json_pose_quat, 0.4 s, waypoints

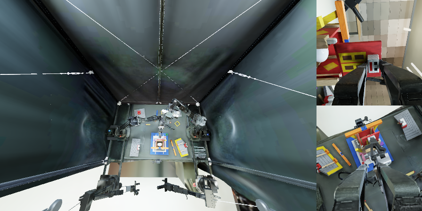R 33 -73 419, -67 25 -70, 37 93 -2, 14. L -81 -17 234, -100 2 0, 0 0 100, 17. Camera -180 15 1234, 43 -1 -90, 1 -100 1
{"right": {"position": [0.033, -0.073, 0.419], "rotation": [0.384, -0.179, -0.904, -0.065], "gripper": 0.014}, "left": {"position": [-0.081, -0.017, 0.234], "rotation": [0.494, 0.494, -0.504, -0.508], "gripper": 0.017}}

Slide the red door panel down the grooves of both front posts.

{"right": {"gripper": 0.015}, "left": {"position": [-0.080, -0.016, 0.225], "rotation": [0.493, 0.495, -0.504, -0.507], "gripper": 0.003}}
